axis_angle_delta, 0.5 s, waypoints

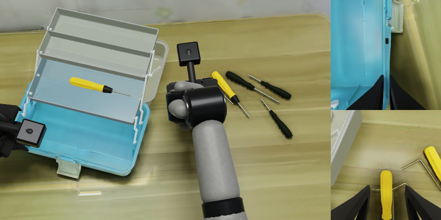R 562 -57 57, 50 2 -86, 9 -100 3, 44. L 451 291 71, -11 -32 -94, -96 29 1, 7. Camera 183 11 879, 38 -2 -92, -4 -100 0

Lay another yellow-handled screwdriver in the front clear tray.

right position: 0.1 0.6 -1.0; rotation: 0.83 0.11 -0.54 1.7; gripper: 4.5
left position: 0.0 0.0 0.0; rotation: 0.48 0.76 0.44 0.1; gripper: 0.0
